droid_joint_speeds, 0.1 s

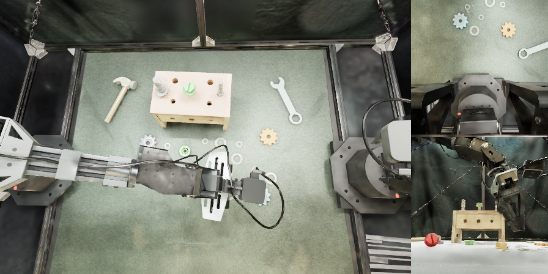R joints 2 -51 35 -2 96 4, 2 -336 258, 1 20 -98, 100 0 1, 58. L joints -6 30 -4 2 44 1, -39 -74 50, -1 -36 -93, 99 -10 2, 48. Camera -58 -45 645, 25 5 -97, 2 -100 -5

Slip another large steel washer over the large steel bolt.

[0.00, 0.00, 0.00, 0.00, 0.00, 0.00, 0.01, -0.07, 0.17, -0.05, 0.04, -0.12, -0.09, 0.15]
